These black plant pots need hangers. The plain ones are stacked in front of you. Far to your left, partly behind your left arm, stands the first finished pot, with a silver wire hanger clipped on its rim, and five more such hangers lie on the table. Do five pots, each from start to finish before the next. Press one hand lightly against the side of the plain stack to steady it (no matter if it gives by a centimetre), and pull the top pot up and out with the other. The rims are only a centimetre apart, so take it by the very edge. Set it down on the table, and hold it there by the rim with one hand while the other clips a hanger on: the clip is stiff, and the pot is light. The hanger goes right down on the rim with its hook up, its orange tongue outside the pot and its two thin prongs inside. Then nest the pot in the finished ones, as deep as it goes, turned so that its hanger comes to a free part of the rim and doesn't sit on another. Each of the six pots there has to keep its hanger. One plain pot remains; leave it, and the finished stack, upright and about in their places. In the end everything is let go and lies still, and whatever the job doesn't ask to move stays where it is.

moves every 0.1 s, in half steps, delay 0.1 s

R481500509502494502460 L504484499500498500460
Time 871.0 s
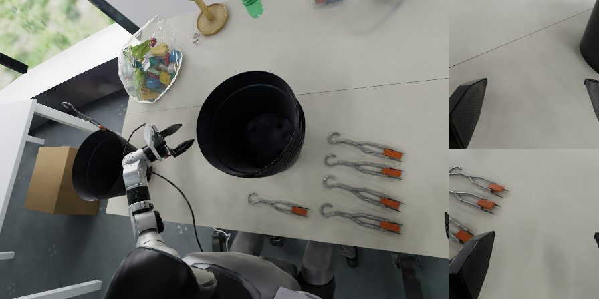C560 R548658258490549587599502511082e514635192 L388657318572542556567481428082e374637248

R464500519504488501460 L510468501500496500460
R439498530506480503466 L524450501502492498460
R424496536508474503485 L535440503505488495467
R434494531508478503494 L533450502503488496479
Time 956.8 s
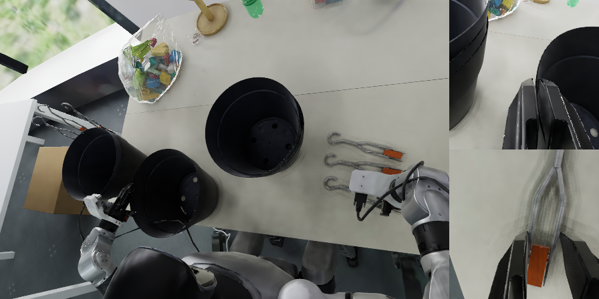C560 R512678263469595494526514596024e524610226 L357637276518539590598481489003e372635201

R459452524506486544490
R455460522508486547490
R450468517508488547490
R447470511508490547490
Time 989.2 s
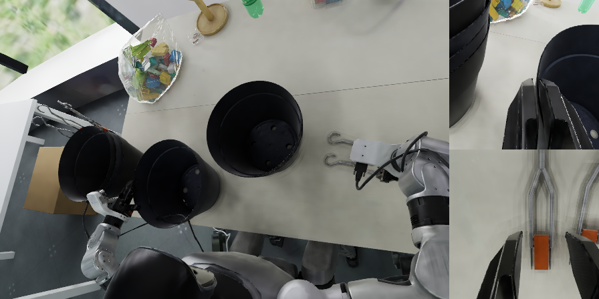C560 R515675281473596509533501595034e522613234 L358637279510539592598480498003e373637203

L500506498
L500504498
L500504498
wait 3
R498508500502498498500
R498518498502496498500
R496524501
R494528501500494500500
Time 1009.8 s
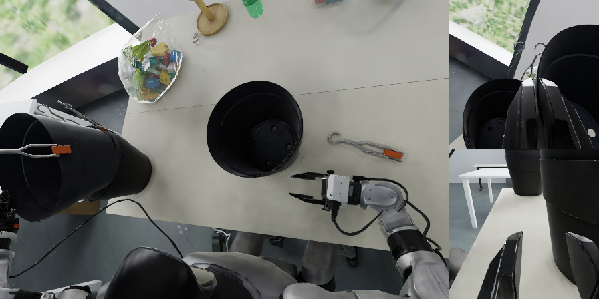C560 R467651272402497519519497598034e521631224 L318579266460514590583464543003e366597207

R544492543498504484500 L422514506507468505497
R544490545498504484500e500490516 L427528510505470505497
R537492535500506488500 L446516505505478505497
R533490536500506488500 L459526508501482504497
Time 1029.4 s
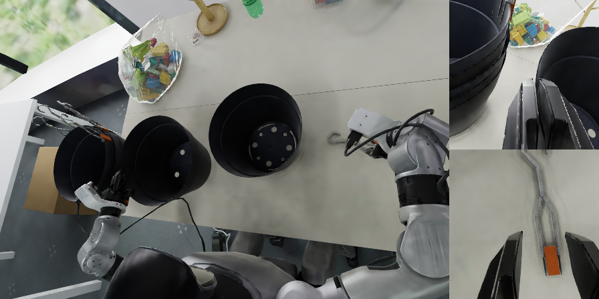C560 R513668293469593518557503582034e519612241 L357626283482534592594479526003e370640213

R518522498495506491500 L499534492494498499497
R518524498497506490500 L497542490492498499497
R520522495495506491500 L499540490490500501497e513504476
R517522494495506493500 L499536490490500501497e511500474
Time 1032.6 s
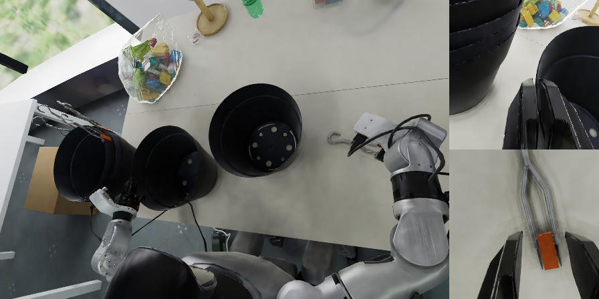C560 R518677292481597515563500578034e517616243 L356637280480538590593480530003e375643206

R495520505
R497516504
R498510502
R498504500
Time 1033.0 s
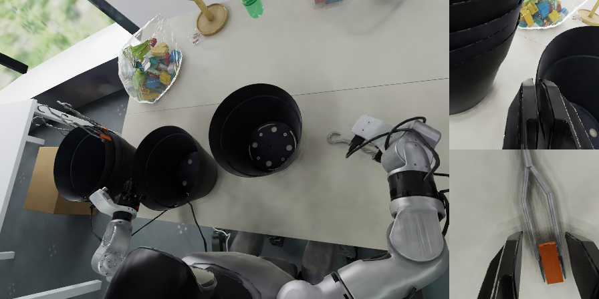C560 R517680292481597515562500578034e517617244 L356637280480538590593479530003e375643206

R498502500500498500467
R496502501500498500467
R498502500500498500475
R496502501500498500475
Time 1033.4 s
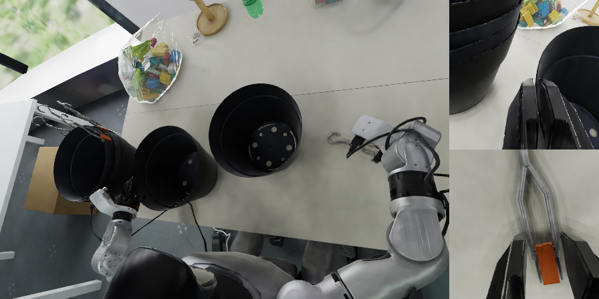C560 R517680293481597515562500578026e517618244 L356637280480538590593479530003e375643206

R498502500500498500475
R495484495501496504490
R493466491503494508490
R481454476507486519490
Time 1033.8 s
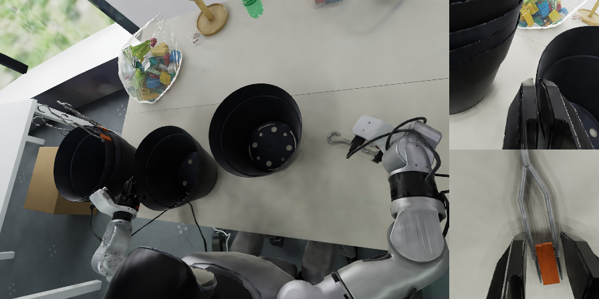C560 R518679292480597515562500579026e517617243 L356637280480538590593480530003e375643206

R464448471514480532490
R451454464517474540490
R445462463518472544490
R439468466518472544490
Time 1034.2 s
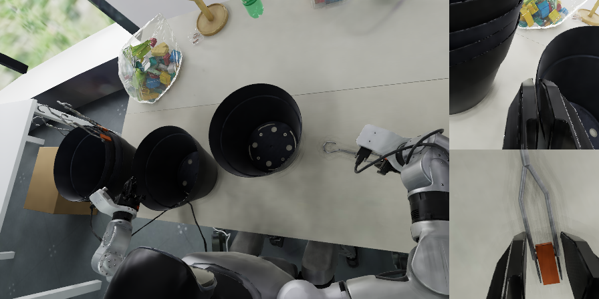C560 R514673285464592518553505585026e522614235 L356637280480539590593480530003e375643206

R441468465518476546490
R437470464516478546490
R435470464516480548490
R427472463518482548490
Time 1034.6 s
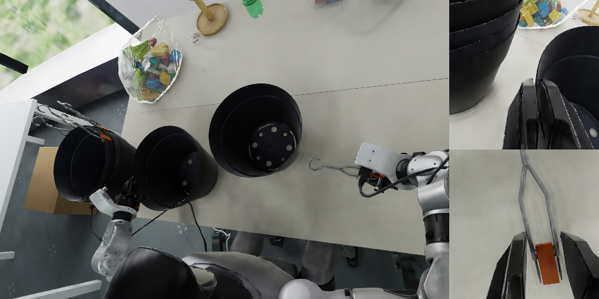C560 R504670278440578517539510591026e524614228 L356637280480539590593480530003e375643206

R425472464518486548490
R419470468518490546490
R418468473516494546490
R437472482513496535490
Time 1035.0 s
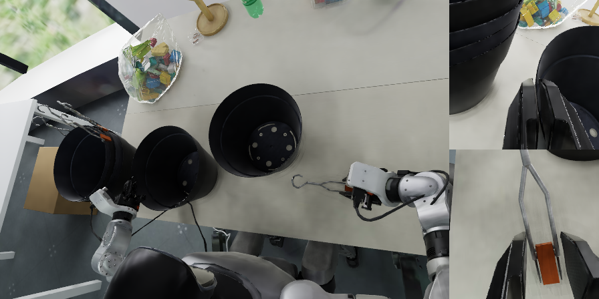C560 R491668270420558517528512595026e525615224 L356637280480539590593480530003e375643206

R437474484512498533490
R431474483510502533490
R429476479508502533490
R425472484508502533490e500524484
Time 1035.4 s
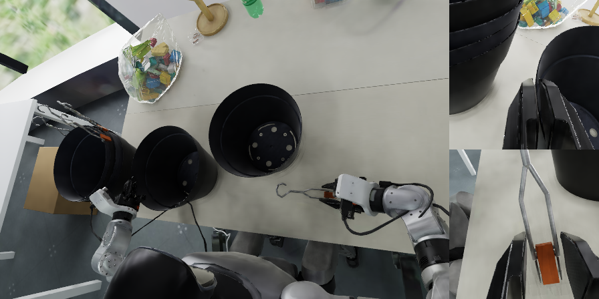C560 R480664267411541519525511596026e525617221 L356637280480539590593480530003e375643206

R421470484508504533490e498528484
R420464488510504533490
R420458490512504531490
R420458490510506531490
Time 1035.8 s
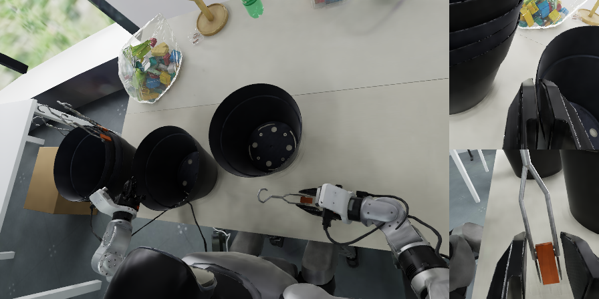C560 R467660265405523523526512596026e524622219 L356637280480539590593480530003e375643206

R420456486508506531490
R442468488503504522490
R426456488504506528490
R406442490502510534490
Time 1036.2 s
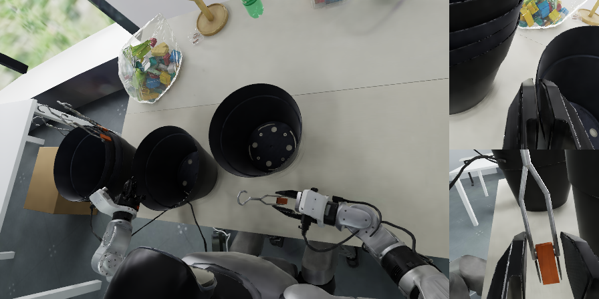C560 R454653264404506528529511595026e523627220 L356637280480539590593480530003e375643206

R384424491504510544490
R384420495504512542490
R387416503506514542490e431596527
R392416506505514540490e411596530
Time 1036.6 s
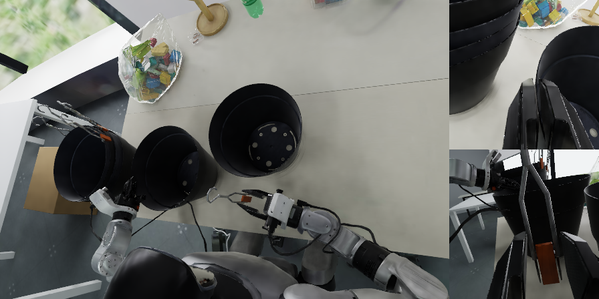C560 R435641265408482536533516593026e516639224 L356637280480539590593480530003e375643206

R398414520507516539490
R403416527509516537490
R423436528508514529490
R441458524505510522490
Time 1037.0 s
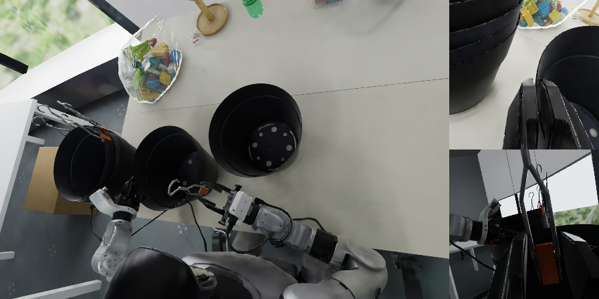C560 R417625269420458543538520590026e498653231 L356637280480539590593480530003e375643206

R470482514504506512490
R486488500503500508490
R497494492
R499490490
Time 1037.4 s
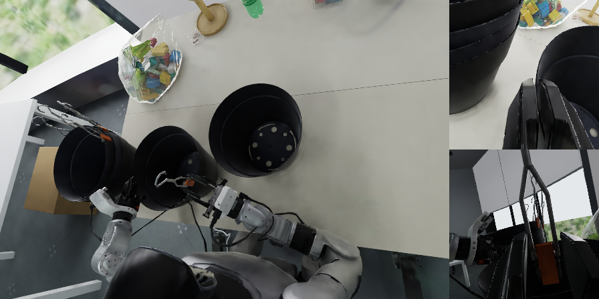C560 R412622273425453546541521589026e489656233 L356637280480539590593480530003e375643206

R496490488
R496490488
R497490490
R499492492
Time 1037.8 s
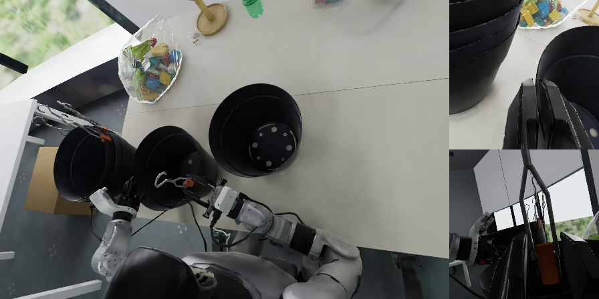C560 R412622273425453545540521589026e489656233 L356637280480539590593480530003e375643206

R499494494
R499496496
hold
hold
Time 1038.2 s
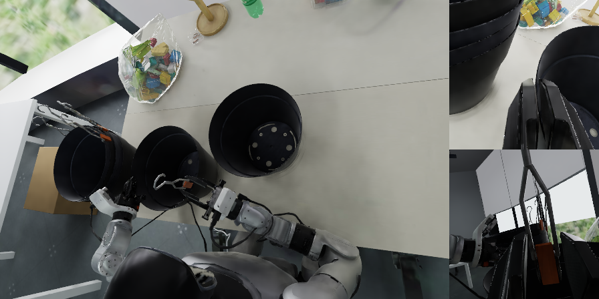C560 R412621272425452544539521590026e489656233 L356637280480539590593480530003e375643206

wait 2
R500510500503500496490
R500518500507500493490
R498526502507500493490
R497530506
R499528504
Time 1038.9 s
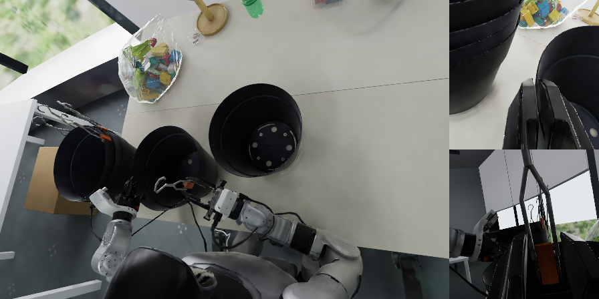C560 R411623272423452542539517590026e489656233 L356637280480539590593480530003e375643206

R502526502
R504526501
R502530502
R501534504
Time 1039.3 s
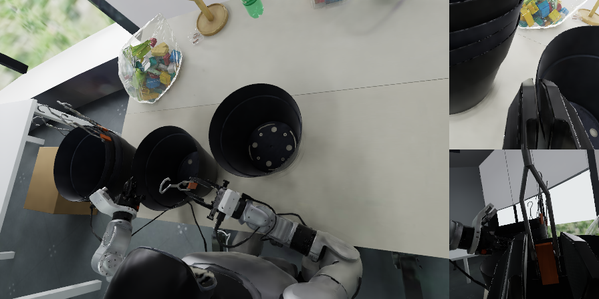C560 R412626272423451542539516591026e489657232 L356637280480539590593480530003e375643206

R497536504
R495538505
R497534504
R495534505495502495490
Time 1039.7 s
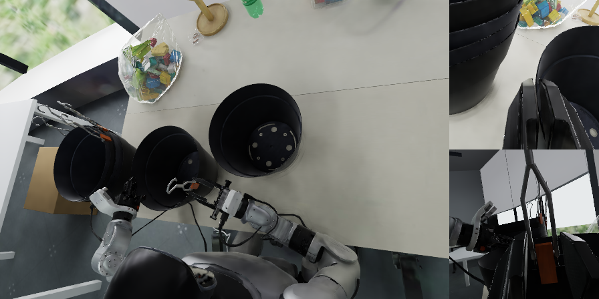C560 R412629272425449541539516591025e488657231 L356637280480539590593480530003e375643206

R493538507493502493490
R491542507493500491490
R489546508493500491490
R489544508492500489490
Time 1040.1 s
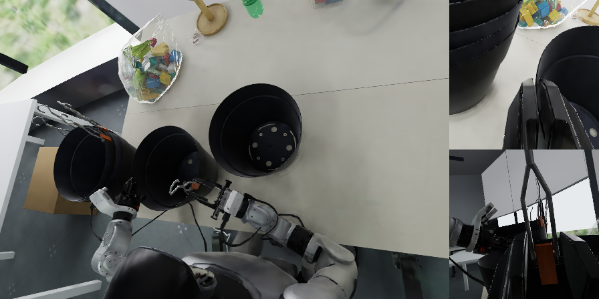C560 R412630272426447541539515591025e487658230 L356637280480539590593480530003e375643206

R491536507493500491490
R495528505493500493490
R495526505493500491490
R495526505493500491490
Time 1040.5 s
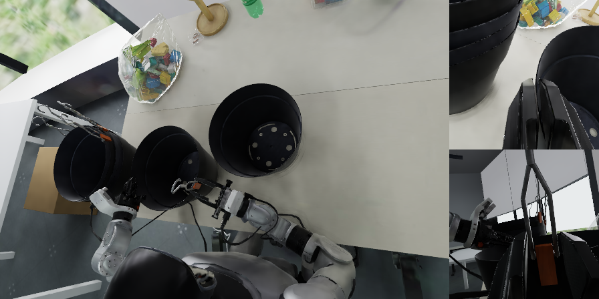C560 R411631273426447541539515591025e486658230 L356637280480539590593480530003e375643206

R494526503493500491490
R494526503493500493490
R494524503495500493490
R494520503495500493490
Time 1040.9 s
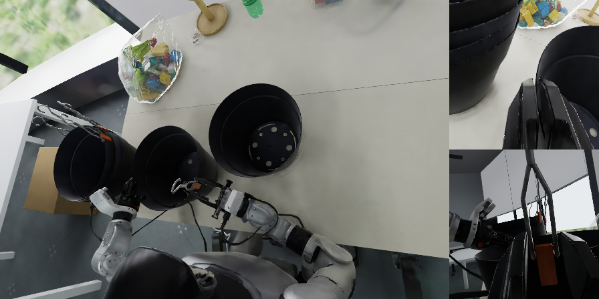C560 R411631273426447541539516591025e486658230 L356637280480539590593480530003e375643206

R496520503495500493490
R496520503495500493490
R494520503495500493490
R494520503495500493490
R494520503495500493490
R494520503495500493490
R494520503495500493490
R494520503495500493490
R494518503495500493490
R498502500499500490490
R500486500500502486490
R500488498500502488514
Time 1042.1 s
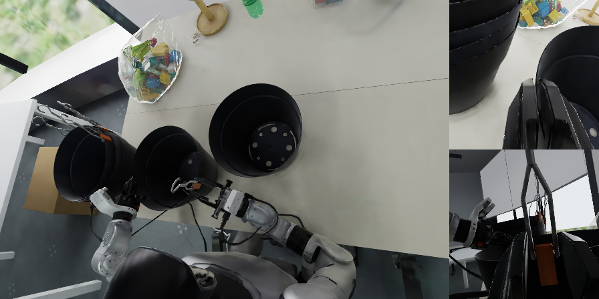C560 R411631273425449542540515591025e486658230 L356637280480539590593480530003e375643206

R500490498501500494511
R502494500502500500508
R508476497505500507500
R508474497505500509500
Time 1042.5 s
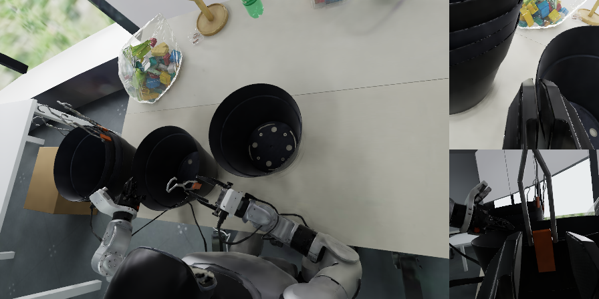C560 R410635273420458543541514590035e489657231 L356637280480539590593480530003e375643206

R508474497505500509500
R531488488505502505500
R552502479
R569502475499506496500
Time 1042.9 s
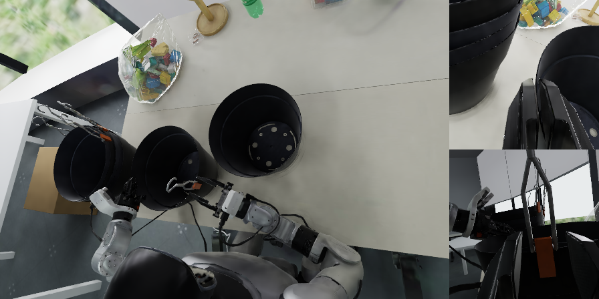C560 R413633272421456543541514590035e491656230 L356637280480539590593480530003e375643206

R570490477495508493500
R567476475495512491500 L500486500
R565476471495514491500e562470447 L498472500
R542480478497510494500e537482461 L489446491506502497497
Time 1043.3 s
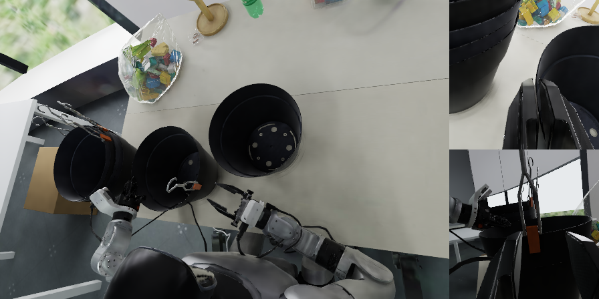C560 R425633268421462548547513587035e503653224 L357637280481541589594480529003e374642206

R519486489 L476418487516502496497
R502492500 L470394484524502495497e476440473
L477412495524500497497e485454478
L472412490528498496497
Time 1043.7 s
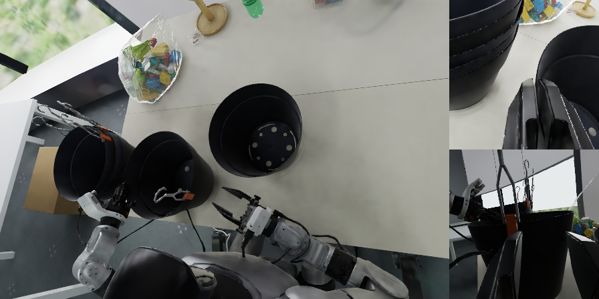C560 R429631266422464551550513586035e507651219 L356630276486544589595480525003e371634203

L468404484532500496497
L460394475532502496497
L467414482526500499497
L467414478526498499497e498468486
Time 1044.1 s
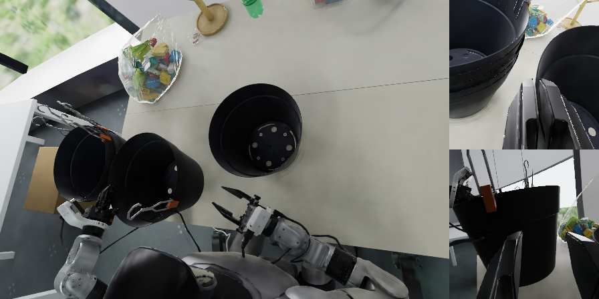C560 R429631266422464551550513586035e507651219 L352620272490536593595474520003e370628200

L464410472526496499497e500460482
L459396467530496496497
L467408478528496500497
L467410476526494501497
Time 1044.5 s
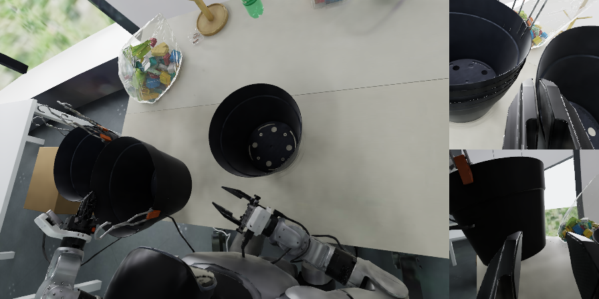C560 R429631266422464551550513586035e507651219 L348611267492531595594469518003e369621197

L468408472524492499497
L463394467524492499497
L473412475524494499497
L471412478524492501497
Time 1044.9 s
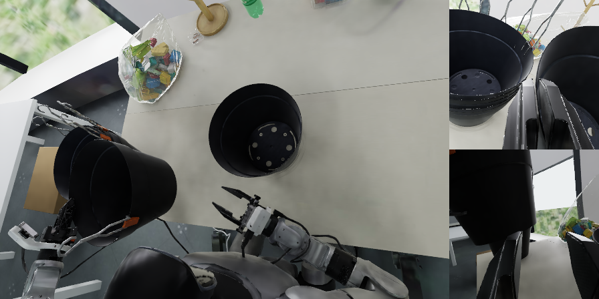C560 R429631266422464551550513586035e507651219 L344600262491526596592466518003e369614196

L462410475522486501497
L458398469522484499497
L467414476522488501497
L457418481523484503497
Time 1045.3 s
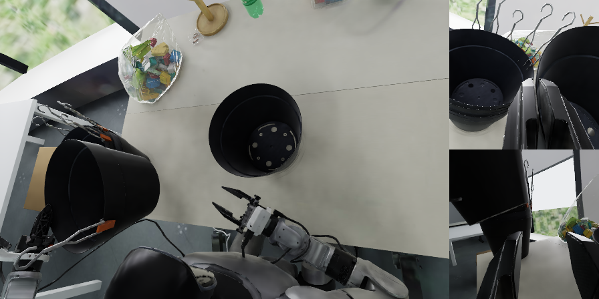C560 R429631266422464551550513586035e507651219 L339590258486522596590462522003e370606195

L446420485521478503497
L431412485523472503497
L446424487523480505497
L439436494521478507497
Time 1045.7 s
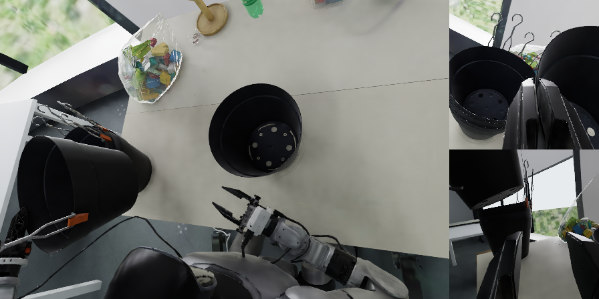C560 R429631266422464551550513586035e507651219 L332581256477519595587459529003e370598197

L426446502519472508497
L408444508519466510497
L432452501517474510497
L430468503515474510497
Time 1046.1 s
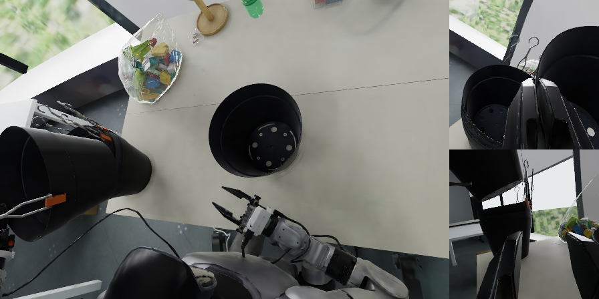C560 R429631266422464551550513586035e507651219 L322577258465516592582458539003e369594202

L427480512513472510497
L412490520510466513497
L434486507510472511497
L444502507506476511497
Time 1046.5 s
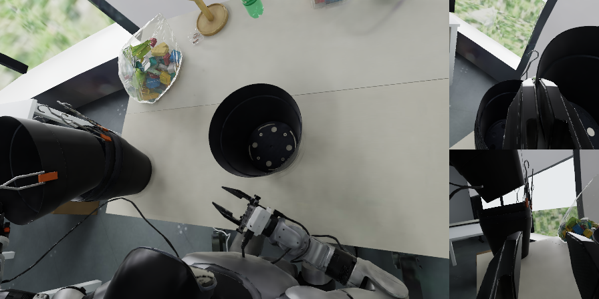C560 R429631266422464551550513586035e507651219 L312578262453514587578460548003e367594208

L450520515501476510497
L445536525497474508497
L460520521497482510497
L468528516493484509497
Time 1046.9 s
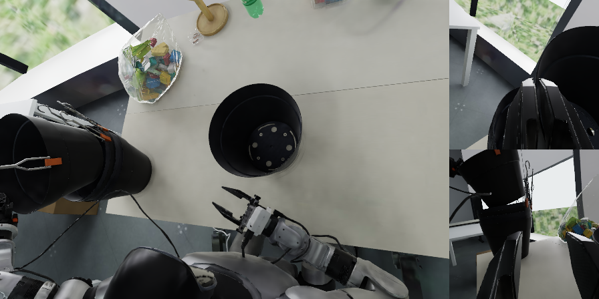C560 R429631266422464551550513586035e507651219 L304585265443516580571461558003e365598211

L472538518491486505497
L473552526488486504497
L479532521493490505497
L482534515492492503497
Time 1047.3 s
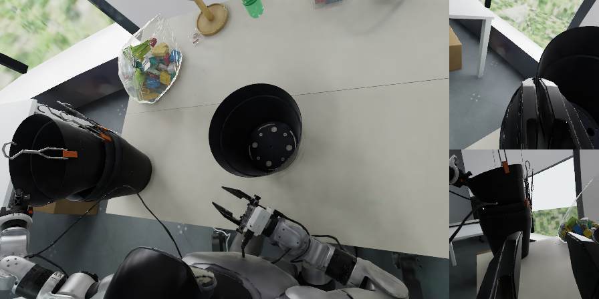C560 R429631266422464551550513586035e507651219 L300596268438525574567467567003e363601213

L482540515490494501497e492518519
L482552518488494500497e493520523
L484536514490494501497
L484532504492494501497
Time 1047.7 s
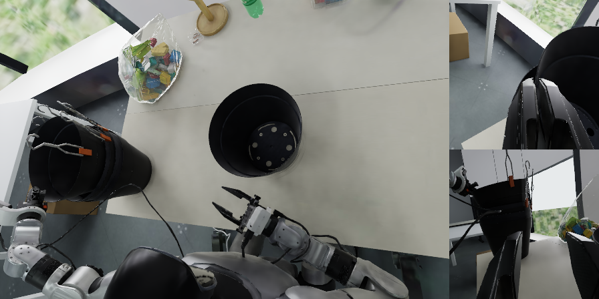C560 R429631266422464551550513586035e507651219 L299607271438535570564471571003e362604216

L487522508498496502497
L489518510
L491514507503498504497
L495502509
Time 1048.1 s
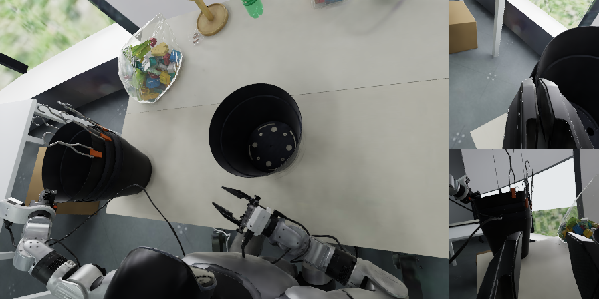C560 R429631266422464551550513586035e507651219 L297615270438541566562474574003e362606216

L497498510505500505497
L497498510507500505497
L497498510507500505497
L497496510505502505497
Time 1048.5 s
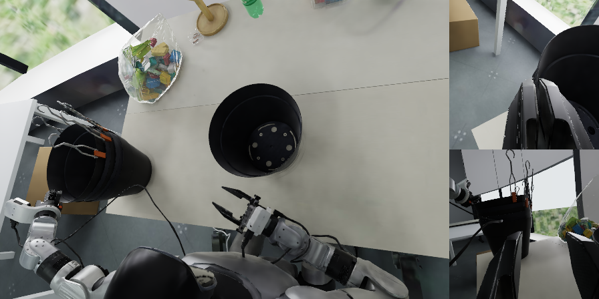C560 R429631266422464551550513586035e507651219 L297618270437542566561474575003e362608216

L497496510507502505497
L497498508507500505497
L497496508507500505497
L497492506
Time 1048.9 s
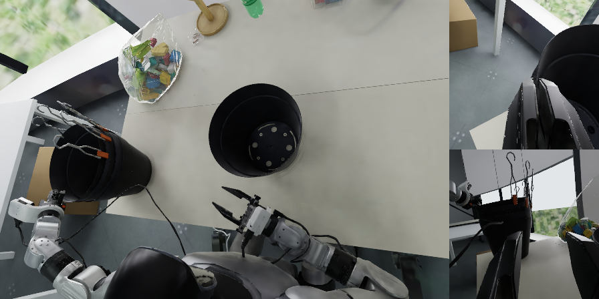C560 R429631266422464551550513586035e507651219 L297620271437541566562474574003e362609215

L499492506
L499490506
L499490506
L499488506
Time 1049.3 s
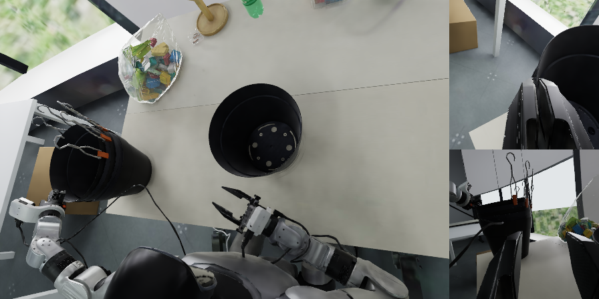C560 R429631266422464551550513586035e507651219 L297620271437540567562474574003e362609215

L499488506
L499488506
L499488506
L499490506
L499490506
L499492504
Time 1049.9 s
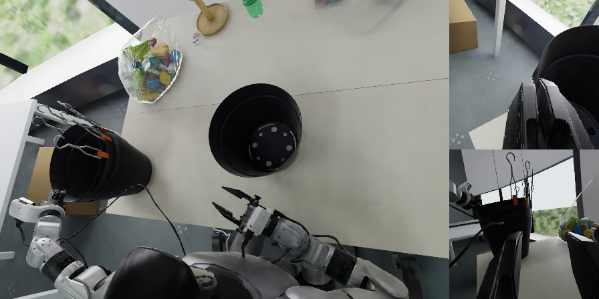C560 R429631266422464551550513586035e507651219 L297620271437540566562474574003e362609215

L499492504
L499492504
L498494502
L500494502
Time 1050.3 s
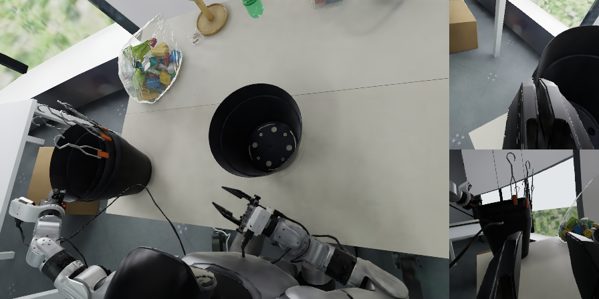C560 R429631266422464551550513586035e507651219 L297620271437540567562474574003e362609215

L500494502
L500494502
L500496502
L500496502
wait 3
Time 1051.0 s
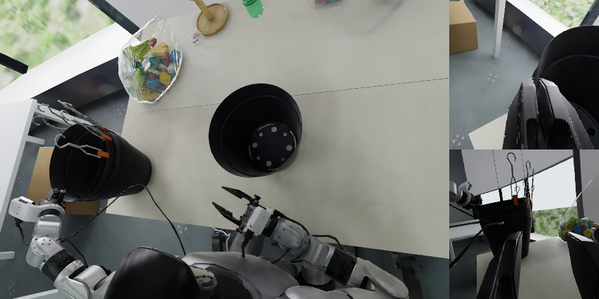C560 R429631266422464551550513586035e507651219 L297620271437540567562475574003e362609216

L498498498500500500514
L500500498500500500514
L500500498500500498512
L497502496
L497504496
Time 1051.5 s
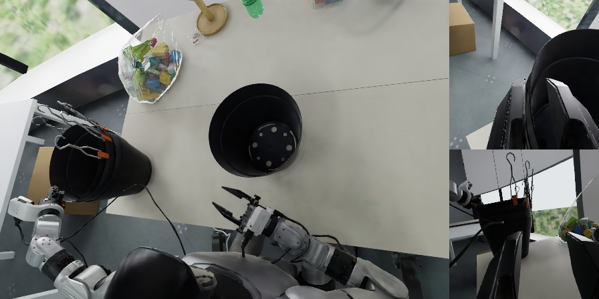C560 R429631266422464551550513586035e507651219 L297619272437539568563474573016e362609216

L497504496
L500504498
L501486496
L503468496
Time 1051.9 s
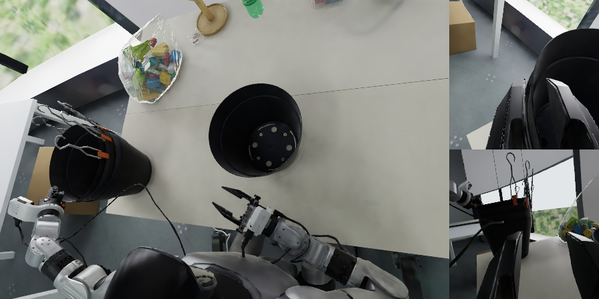C560 R429631266422464551550513586035e507651219 L297619272437539567563474573017e362609216

L514444484
L523432475
L520450481
L513472494
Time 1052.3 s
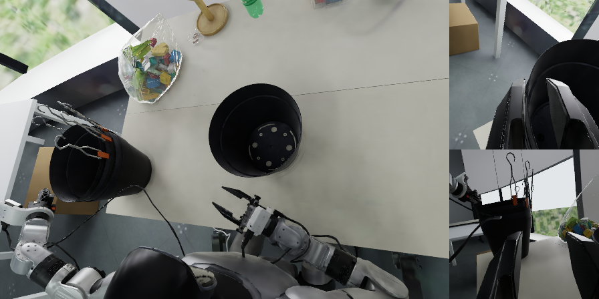C560 R429631266422464551550513586035e507651219 L299611269437540566562475574017e362605215

L504492499
hold
hold
hold
